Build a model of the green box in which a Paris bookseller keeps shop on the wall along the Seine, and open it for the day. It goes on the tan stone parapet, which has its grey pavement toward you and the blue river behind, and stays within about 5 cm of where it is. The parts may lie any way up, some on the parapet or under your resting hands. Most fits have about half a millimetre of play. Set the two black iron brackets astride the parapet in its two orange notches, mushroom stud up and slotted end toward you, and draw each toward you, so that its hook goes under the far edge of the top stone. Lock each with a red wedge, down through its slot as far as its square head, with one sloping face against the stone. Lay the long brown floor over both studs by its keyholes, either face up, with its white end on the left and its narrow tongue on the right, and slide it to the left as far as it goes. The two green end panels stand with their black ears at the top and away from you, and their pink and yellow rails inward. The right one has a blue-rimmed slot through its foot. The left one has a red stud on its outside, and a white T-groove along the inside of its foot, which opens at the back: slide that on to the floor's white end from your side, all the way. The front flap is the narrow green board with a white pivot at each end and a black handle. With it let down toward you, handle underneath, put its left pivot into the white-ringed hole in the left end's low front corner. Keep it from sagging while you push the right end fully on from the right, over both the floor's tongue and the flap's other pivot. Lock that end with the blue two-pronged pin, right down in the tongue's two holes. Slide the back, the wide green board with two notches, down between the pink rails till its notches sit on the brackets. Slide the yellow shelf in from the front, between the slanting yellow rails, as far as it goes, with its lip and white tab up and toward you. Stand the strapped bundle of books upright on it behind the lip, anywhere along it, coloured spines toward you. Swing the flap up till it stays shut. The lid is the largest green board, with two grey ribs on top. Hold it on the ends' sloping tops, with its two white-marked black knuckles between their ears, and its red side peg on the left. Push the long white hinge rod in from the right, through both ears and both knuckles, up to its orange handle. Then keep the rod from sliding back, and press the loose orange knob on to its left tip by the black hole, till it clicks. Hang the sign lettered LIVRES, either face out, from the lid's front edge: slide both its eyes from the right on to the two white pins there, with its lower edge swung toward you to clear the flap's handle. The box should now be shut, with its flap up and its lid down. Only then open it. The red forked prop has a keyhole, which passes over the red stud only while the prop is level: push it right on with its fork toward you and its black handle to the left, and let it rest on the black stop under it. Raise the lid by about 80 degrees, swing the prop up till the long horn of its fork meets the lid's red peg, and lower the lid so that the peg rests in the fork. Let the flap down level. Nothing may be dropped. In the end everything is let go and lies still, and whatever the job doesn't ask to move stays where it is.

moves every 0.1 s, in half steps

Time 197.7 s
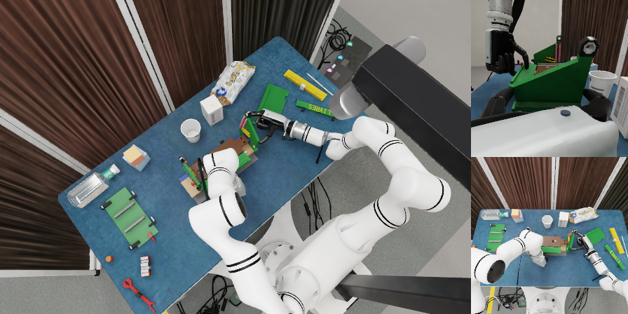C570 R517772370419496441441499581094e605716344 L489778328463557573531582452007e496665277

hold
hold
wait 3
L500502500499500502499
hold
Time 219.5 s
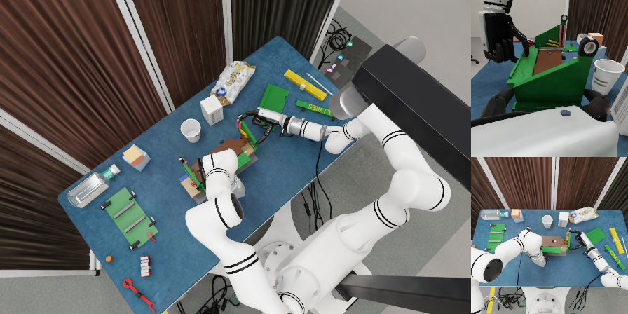C570 R514770368424522439437498578094e604702351 L489778328465557574531582452006e494665276

R496504494
R500500500
hold
hold
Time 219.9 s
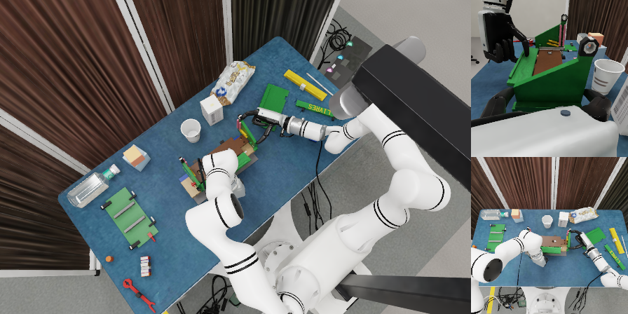C570 R514770368424522439437499578094e604702351 L489778328465557574531582452006e494665276

hold
hold
R502500501
R504500502
R505500503
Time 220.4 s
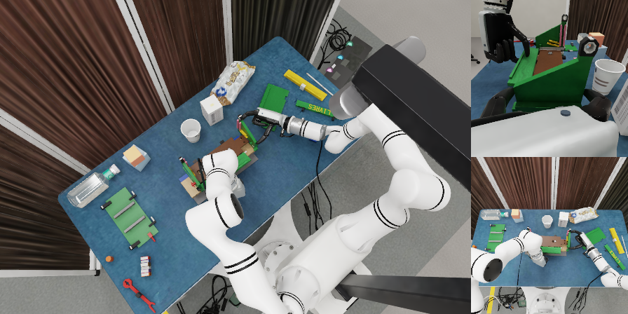C570 R514770368424522438436499577094e604702351 L489778328465557574531582452006e494665276

R509498504
R509496504
R507496503
R505498503
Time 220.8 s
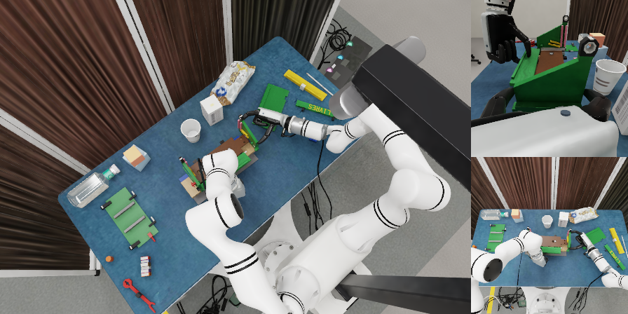C570 R515770368425522438436499577094e605701351 L489778328465557574531582452006e494665276

R505500504
R504498506
R502498505
R503500504
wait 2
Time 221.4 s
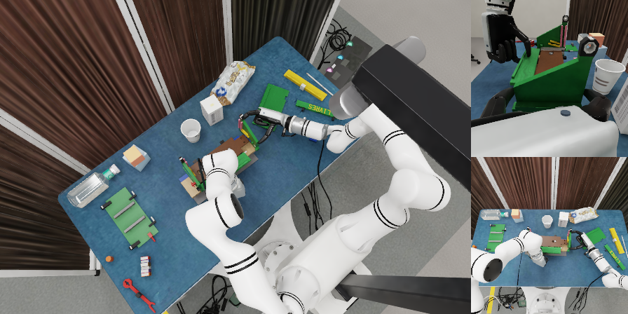C570 R516770368424522438437499577094e605701351 L489778328465557574531582452006e494665276

hold
R500500500
R498500499
R495500497
R494500495
R492498494
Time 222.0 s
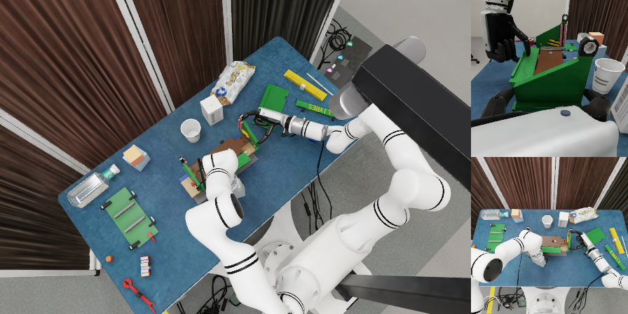C570 R516770368424522439437499578094e605701351 L489778328465557574531582452006e494665276

R490498493
R490498493
R490498493
R492498494
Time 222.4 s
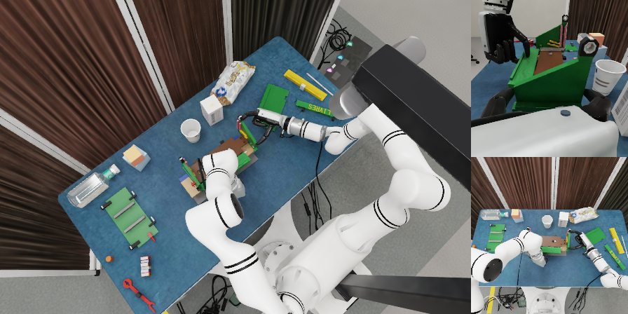C570 R514770368424522439437499578094e604701351 L489778328465557574531582452006e494665276

R492498494
R490500493
R490500493
R492498494
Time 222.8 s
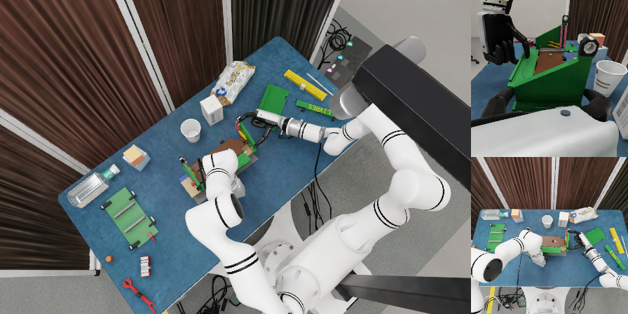C570 R513770367424522439437499578094e604702351 L489778328465557574531582452006e494665276

R494498495
R495498496
R496498498
R496498498
R496498498
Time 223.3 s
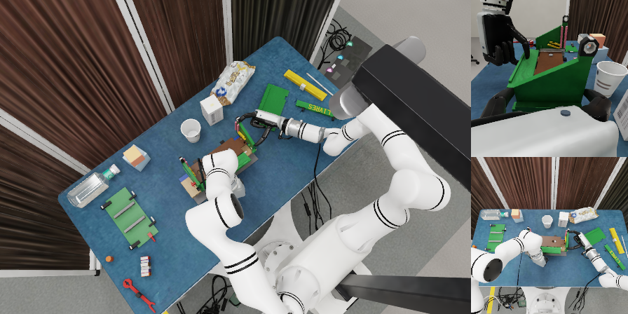C570 R513770366424522439437499577094e604702351 L489778328465557574531582452006e494665276

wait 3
R498500499
R496500498
R494500495
R491500491
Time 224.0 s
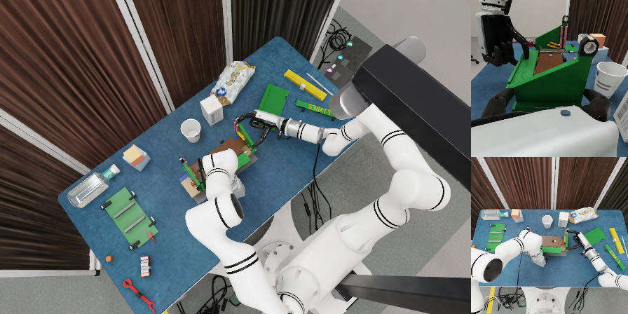C570 R512770366424522439437499577094e603702351 L489778328465557574531582452006e494665276

R489500490
R490500493
R490500493
R492500494
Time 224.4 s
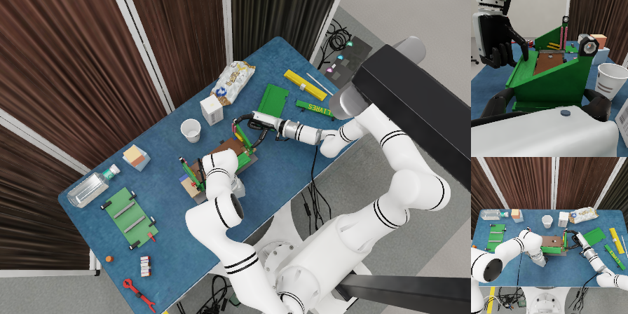C570 R510770364424522438437499577094e602702351 L489778328465557574531582452006e494665276

R493500492
R494500495
R494500495
R494500495
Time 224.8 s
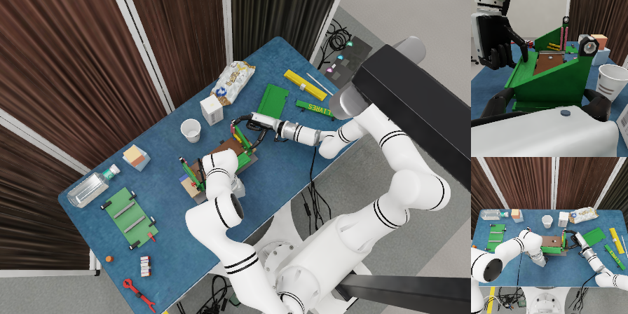C570 R509770363424522438437499577094e601702350 L489778328465557574531582452006e494665276

R494500495
R494500495
R492500494
R493500492
